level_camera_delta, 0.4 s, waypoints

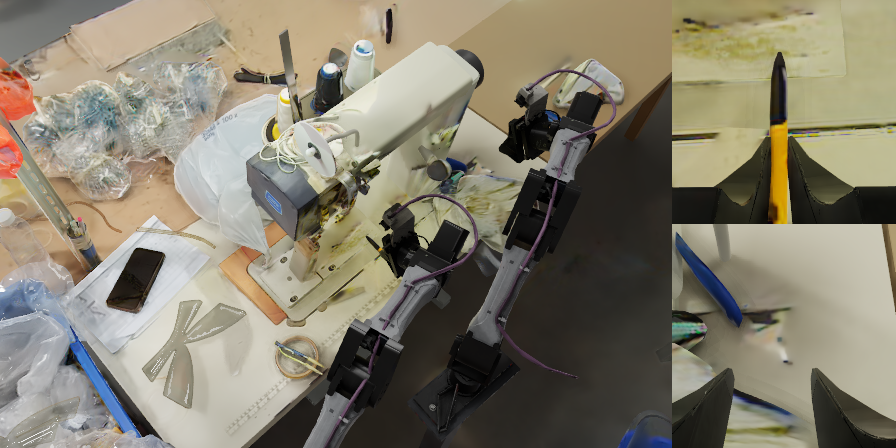R 398 1114 956, -54 51 67, 78 1 63, 44. L 107 1201 717, -57 44 69, 77 -2 64, 9. Camera 1255, 0 84 55, 100 0 0

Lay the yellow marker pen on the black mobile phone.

R500500500500500500501 L415461389502529496491
